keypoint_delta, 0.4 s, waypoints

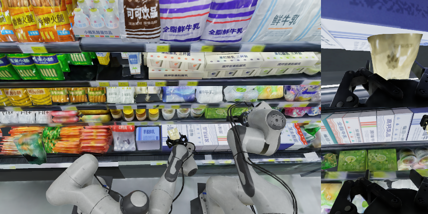R 428 857 456, 4 88 48, -100 2 4, 87. L 118 1249 529, -27 41 87, -96 -1 -29, 88. Camera 1462, 1 85 52, 100 -2 0

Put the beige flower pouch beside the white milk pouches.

L512502505477502475467503502
